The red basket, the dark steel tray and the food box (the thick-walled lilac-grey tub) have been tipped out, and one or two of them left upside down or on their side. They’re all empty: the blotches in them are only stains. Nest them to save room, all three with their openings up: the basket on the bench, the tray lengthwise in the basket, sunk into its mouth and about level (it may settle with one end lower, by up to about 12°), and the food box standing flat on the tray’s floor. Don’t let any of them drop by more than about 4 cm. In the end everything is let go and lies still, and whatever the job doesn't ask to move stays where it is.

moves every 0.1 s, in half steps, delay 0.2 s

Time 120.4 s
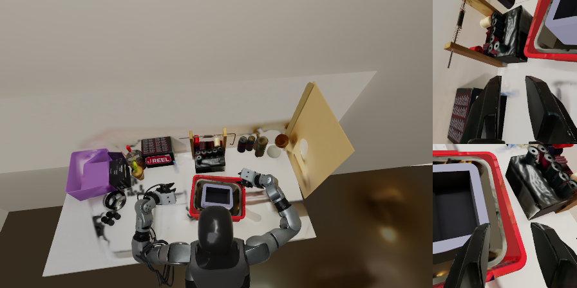C557 R528754372428558539535482592036e574735310 L451747355557548567520571433021e424754288

R504496502
R504498502
R504496502
R504498502
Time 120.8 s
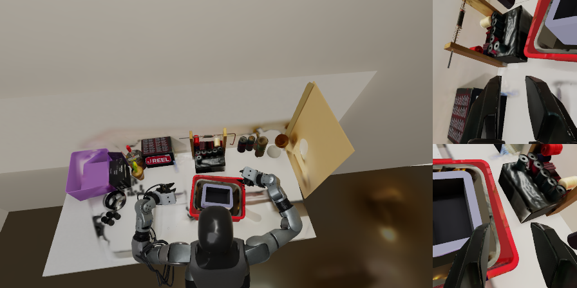C557 R528753372427556539535481592036e575734310 L451747355557548567520571433021e424754288

hold
hold
hold
hold
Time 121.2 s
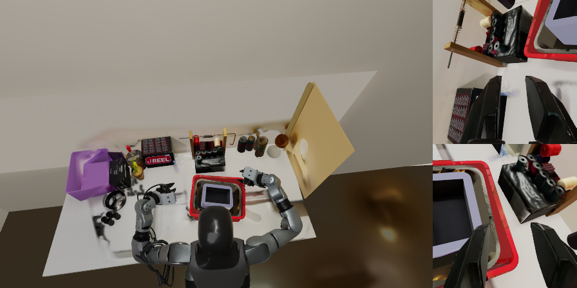C557 R528753372427556540536482591036e575734310 L451747355557548567520571433021e424754288

hold
hold
hold
hold
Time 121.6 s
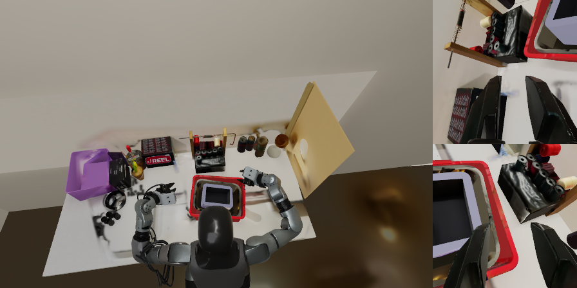C557 R528753372427556540536482591036e575734309 L451747355557548567520571433021e424754288

hold
hold
hold
hold
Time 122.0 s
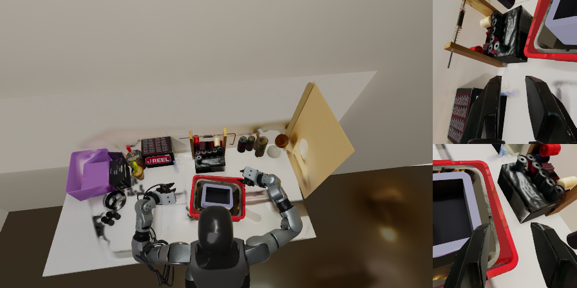C557 R529753372427556540536482591036e575734309 L451747355557548567520571433021e424754288

hold
hold
hold
hold
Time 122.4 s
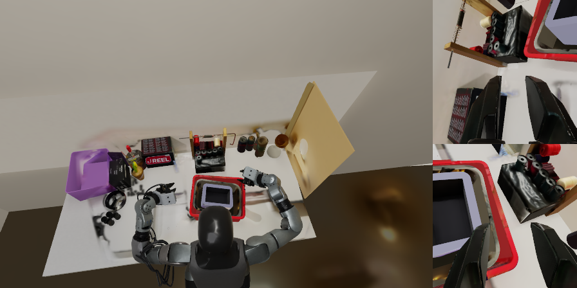C557 R529753372427556540536482591036e575734309 L451747355557548567520571433021e424754288

done
